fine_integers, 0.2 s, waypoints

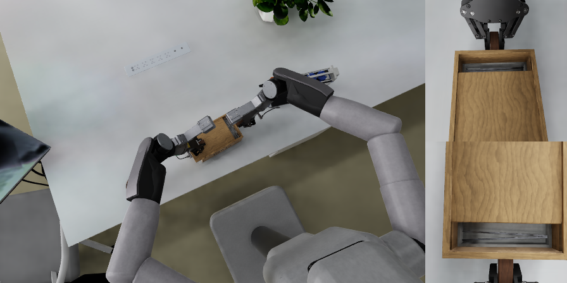R 522 -59 61, -4 42 -91, 99 10 1, 14. L 504 119 94, 5 -51 -86, -100 -10 0, 16. Camera 283 172 1120, 20 -9 -98, -41 -91 0
52154,-5874,6069,-18720,-20726,-4194,1399,50364,11931,9438,20169,-18270,5609,1602

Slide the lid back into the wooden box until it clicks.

52158,-5867,6077,-18697,-20719,-4209,104,50376,10653,9236,20180,-18203,5599,0
